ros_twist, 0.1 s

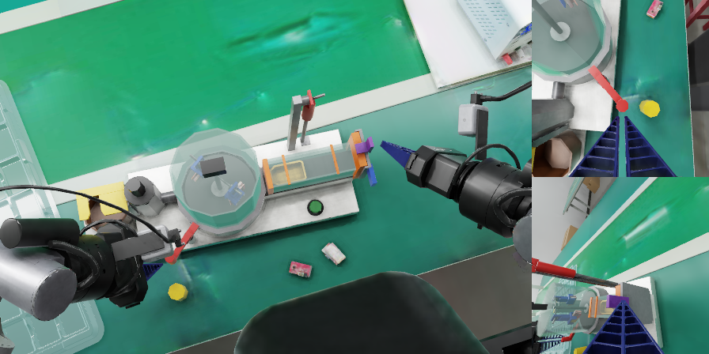R 345 -235 161, 75 43 -50, -6 -71 -70, 0. L 285 154 93, 0 -50 -87, -100 -1 0, 9. Camera 138 21 1119, 22 -7 -97, -29 -96 0

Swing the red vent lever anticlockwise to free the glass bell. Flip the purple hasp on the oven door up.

right_twist: {linear: {x: 0.009, y: 0.074, z: 0.031}, angular: {x: 0.00, y: 0.00, z: 0.00}}
right_gripper: {position: 0.000}
left_twist: {linear: {x: -0.073, y: -0.081, z: 0.000}, angular: {x: -0.38, y: 0.00, z: 0.48}}
left_gripper: {position: 0.008}
